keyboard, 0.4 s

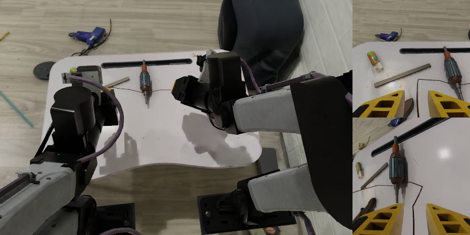R 40 555 341, -49 66 57, 81 58 3, 21. L -159 512 300, -3 47 88, 100 -4 6, 21. Camera 646, 4 91 42, 100 -4 0

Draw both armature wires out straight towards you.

R> d1 f4 w1 k9 q7 l4 L> f6 k16 e1 l5
